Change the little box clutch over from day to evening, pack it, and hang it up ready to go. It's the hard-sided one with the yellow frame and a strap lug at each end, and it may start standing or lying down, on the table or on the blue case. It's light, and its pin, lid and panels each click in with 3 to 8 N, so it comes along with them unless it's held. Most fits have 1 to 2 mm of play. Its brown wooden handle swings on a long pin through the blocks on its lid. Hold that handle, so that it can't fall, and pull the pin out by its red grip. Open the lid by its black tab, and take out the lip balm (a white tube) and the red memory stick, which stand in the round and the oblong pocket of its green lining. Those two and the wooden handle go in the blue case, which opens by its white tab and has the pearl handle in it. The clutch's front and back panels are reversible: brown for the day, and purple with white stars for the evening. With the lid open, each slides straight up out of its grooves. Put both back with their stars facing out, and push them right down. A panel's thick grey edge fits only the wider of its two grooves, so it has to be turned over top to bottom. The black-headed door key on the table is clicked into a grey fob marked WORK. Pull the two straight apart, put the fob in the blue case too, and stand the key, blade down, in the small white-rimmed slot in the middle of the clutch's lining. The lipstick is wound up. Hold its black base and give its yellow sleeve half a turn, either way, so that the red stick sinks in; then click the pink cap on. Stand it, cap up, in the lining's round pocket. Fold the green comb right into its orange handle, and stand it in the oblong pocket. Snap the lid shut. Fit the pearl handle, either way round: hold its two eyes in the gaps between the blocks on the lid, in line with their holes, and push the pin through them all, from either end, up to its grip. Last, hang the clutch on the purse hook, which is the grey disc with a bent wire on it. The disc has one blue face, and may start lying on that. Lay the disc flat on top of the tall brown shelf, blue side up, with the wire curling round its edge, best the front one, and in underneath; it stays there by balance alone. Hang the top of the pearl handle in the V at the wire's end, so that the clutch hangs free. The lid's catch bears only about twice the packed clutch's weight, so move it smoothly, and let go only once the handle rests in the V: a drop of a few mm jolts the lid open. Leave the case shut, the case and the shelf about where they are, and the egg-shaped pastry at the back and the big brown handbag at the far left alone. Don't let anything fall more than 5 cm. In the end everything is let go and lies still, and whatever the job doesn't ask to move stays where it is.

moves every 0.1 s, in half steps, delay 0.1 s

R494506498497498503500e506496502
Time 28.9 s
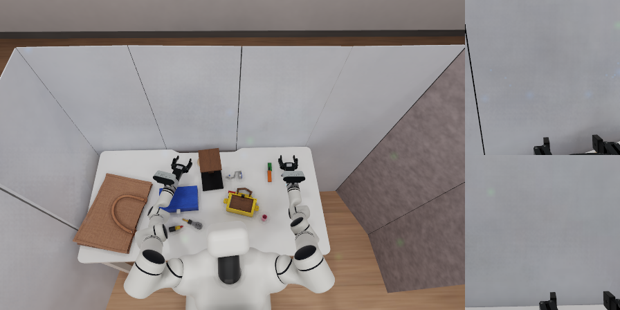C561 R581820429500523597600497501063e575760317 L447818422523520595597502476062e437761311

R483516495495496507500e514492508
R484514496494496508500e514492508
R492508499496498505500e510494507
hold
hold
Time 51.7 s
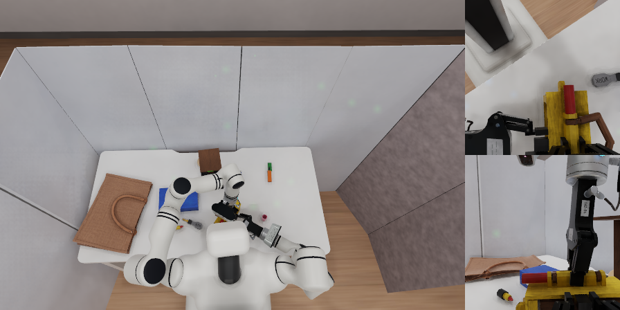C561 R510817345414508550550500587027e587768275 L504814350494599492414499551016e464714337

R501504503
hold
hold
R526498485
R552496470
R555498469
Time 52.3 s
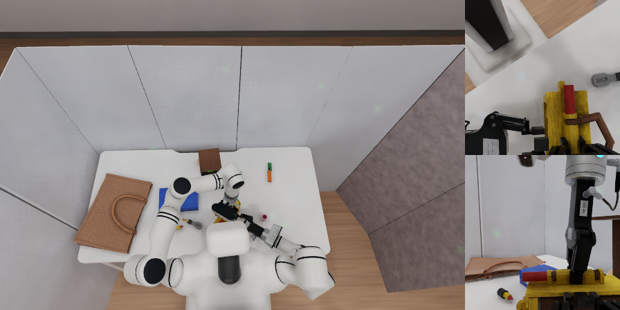C561 R513816344414508550550500587028e588768274 L504814350494599492414499550016e464714337

R556498470 L498500499500488500490
R560496467 L500502500500476500490
R556498470 L500504500500478500490
R532502481 L498506499498472499490
R512502492 L496506498498466499490
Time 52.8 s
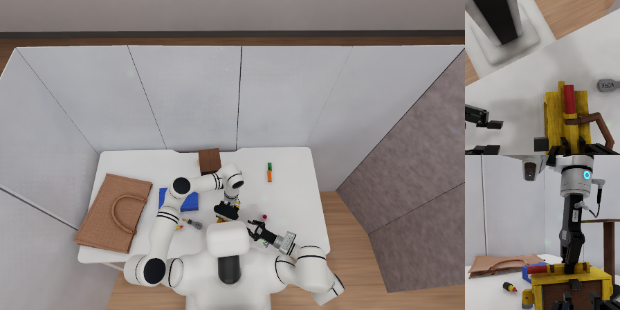C561 R526815337414508550550500587028e594765270 L504815349496599491407499537016e464714337

L496506500500464500490
L497506501500464500490
L498506499500464500490
L497506501500464500490
L496508500500464500490
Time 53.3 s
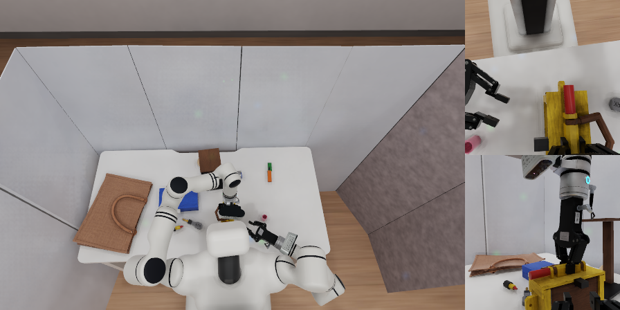C561 R526816336414508550550500586028e594764270 L504816349499599490400499503016e461714338

L496508500500464500490
L496506498500464500490
L498506499501464498490
L498506499499464497490
L496506500498464499490
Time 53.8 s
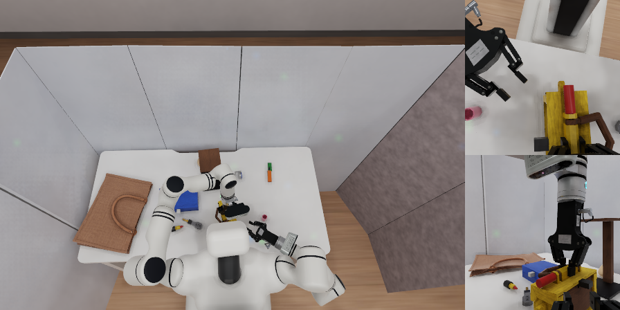C561 R527816336414508550550500586028e595764269 L505817349503600491405500469016e458714338

L496506500500464500490
L498506499500466500490
L498506499500466500490
L497508501500464500490
L496508498500464500490
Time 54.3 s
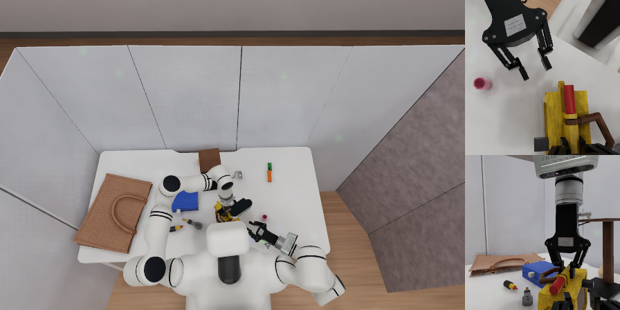C561 R527816336414508550550500586028e595764269 L505818349506599492421500439016e455714338

L496506500500464500490
L497506501500466500490
L497506501500464500490
L498506499500464500490
L498506499500466500490
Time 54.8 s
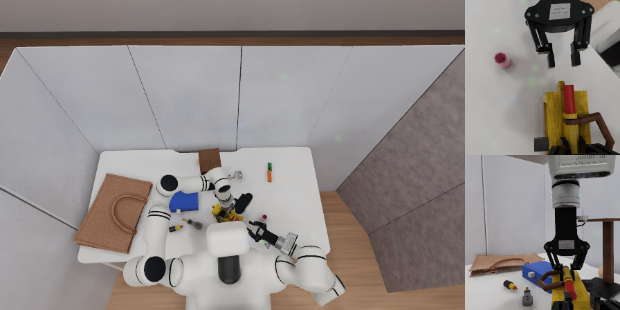C561 R527816336414508550550500586028e595764269 L505820349508600495447500415016e453713339

L497506501501466498490
L497506501501464498490
L496506500500464500490
L498506499500466500490
L498506499500466500490
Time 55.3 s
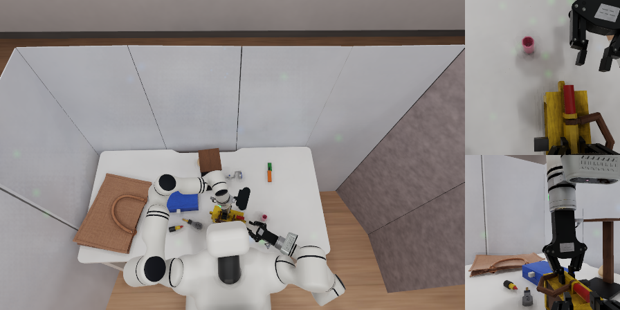C561 R527816336414508550550500586028e595764269 L504821349510599498479500402016e451713339

L500506500500466500490
L499508502500474500490
L500512500500482500490
L498514499500490500490
L499516497
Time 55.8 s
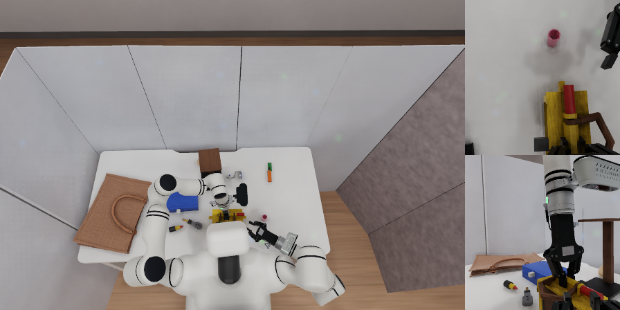C561 R527816336414508550550500586028e595764269 L504823350510599501504500400016e451712339

L499518497
L499512497
L498506499
hold
hold
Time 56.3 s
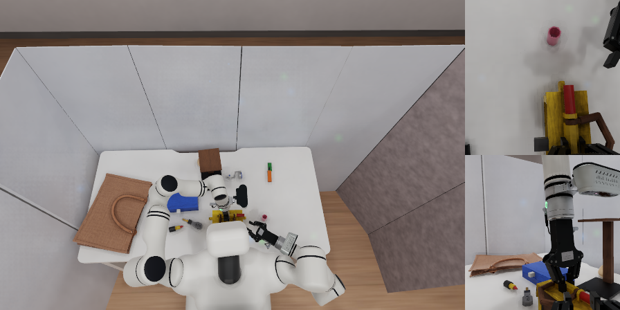C561 R527816336414508550550500586028e595764269 L504826350510599500504500400016e452714339

hold
hold
L500502500500500500515
L500502500500500500515
L501500498500500500512
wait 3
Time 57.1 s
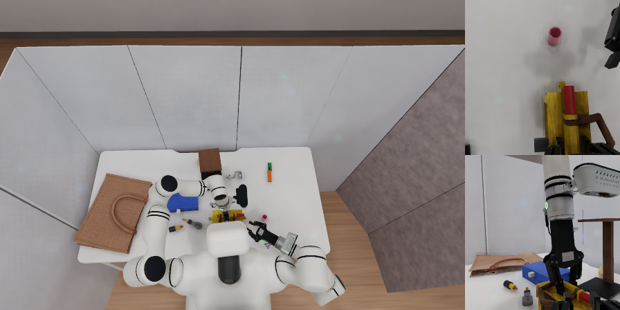C561 R527816336414508550550500586028e595764269 L504826350510599501504500400029e451713339

hold
R498500506497494488500 L494472499501500498500
R495500511494488478500 L487442501502498496500
R502500512498490480500 L487438505502498494500
R504504510498490475500 L472468505503492482500
R500504511494486469500 L457492504504486471500
R502498516495484465500 L439506500503482468471
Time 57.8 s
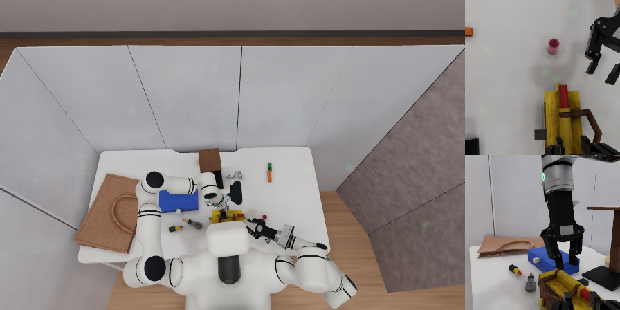C561 R525816339413525541542498591028e604758269 L501816350521598503507501400029e439707337

R503500519497482466500 L441506501503480467471
R502498520497482466500 L442508499503478468483
R503498523498482464500 L441508501502476470500
R502496525500482465500 L442508499502476470500
R503494528500482465500 L441508501499474471500
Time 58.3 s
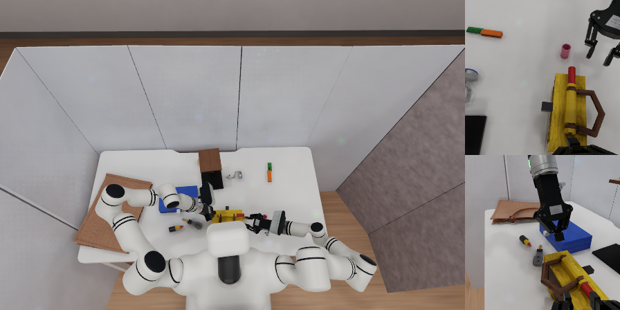C561 R524816341419553526528496596028e617743285 L488818350547588512523500403000e410712325

R502492531500480465500e506398644 L441510501499470476500
R502490536501480466500 L439510505499466478500
R500484541503480468500 L439512500500468480500
R494482541504478469500 L437514499499464482500
R491484537503478468500e415398612 L439524496500466485500
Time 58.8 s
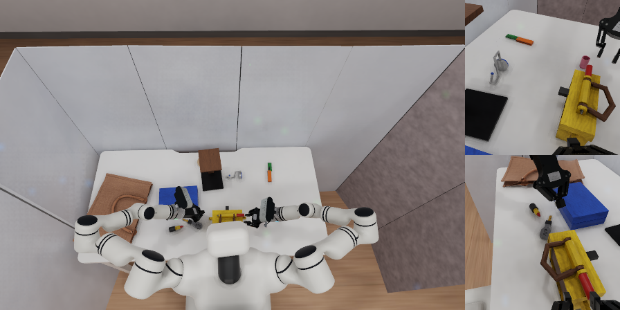C561 R525817344435576509513499599028e614721317 L475819351560576527545496411000e393724302

R485482535502478470500e404410592 L443530495502464486500
R483482540501482472500 L444540494503462488500
R484488532497480471500 L443546495504462491500
R487492516499486482500 L442550497506462492500
R488494508502494496500 L444552498508462492500
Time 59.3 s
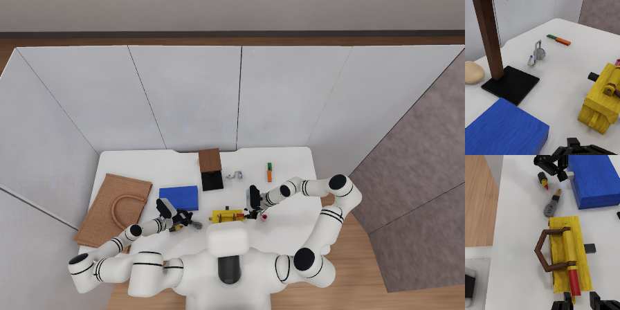C561 R524815350457590498497501600028e595703336 L460827352556568548568496427000e393738276

L468534493502476494500
L475528494502478494500
L468526504508476497500
L467536495503474497500
L485520494502484496500
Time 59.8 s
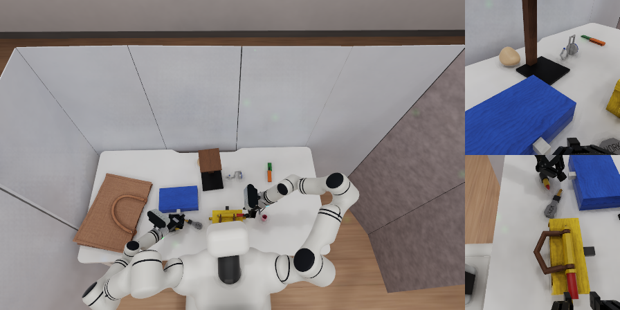C561 R524815351458591498496500600028e593702337 L450835352545563564583498444000e404751258

L486514498503488497500
L483514499505488498500
L484518497503486499500
L488514497503490499500
L487510501503492499500
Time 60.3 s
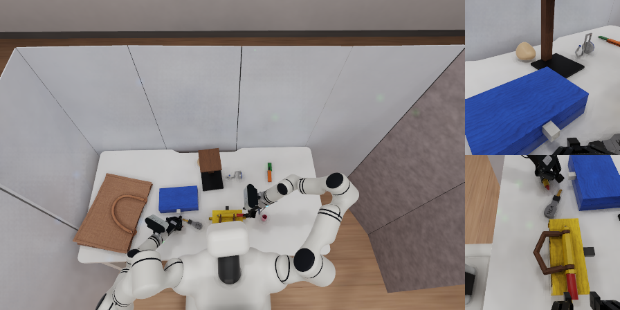C561 R523815351458591498496500600028e593702337 L447839352538560571588500453000e413757251

L487512499503490497500
L490510498503492499500
L490512498501490498500
L493506501503494499500
L498504499
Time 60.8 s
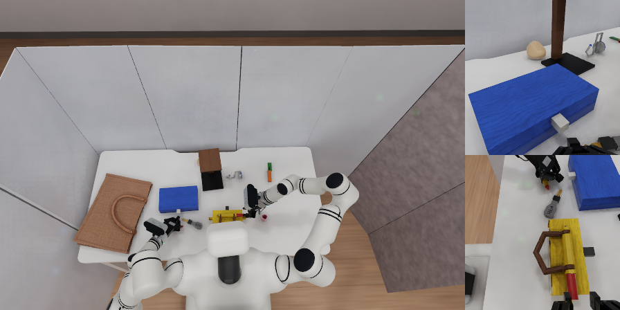C561 R523815351458591498496500600028e593702337 L444841352533558575591501459000e419760249

hold
hold
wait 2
L498508521
L495514542
L497484538
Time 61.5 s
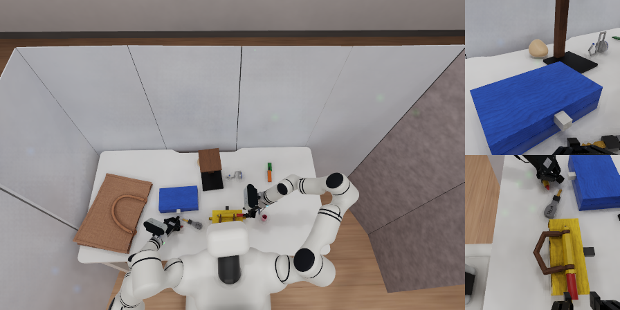C561 R523815351458591498496500600028e593702337 L443843354533558575591500460000e419760251

L499454523
L498430521
L495420526
L494416541
L493420551502504505500
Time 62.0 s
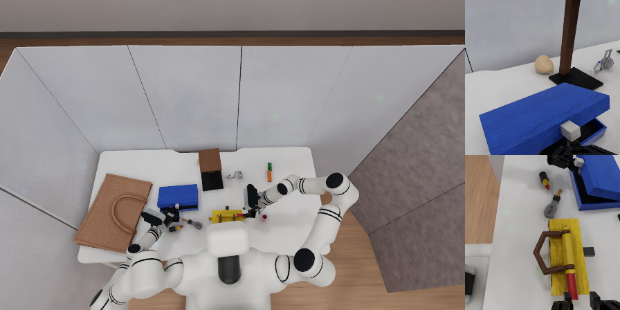C561 R523815351458591498496500600028e593702337 L443830361533557575592498461000e407753256

L492428564502504505500
L491434572503504503500
L491448577
L492462575
L493474558
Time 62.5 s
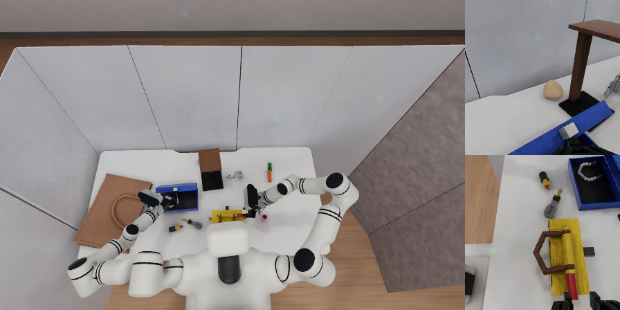C561 R523815351458591498496500600028e593702337 L441815376534558575592498460000e392737276

L493484553
L493492547
L495492542
L499494532
L500496520
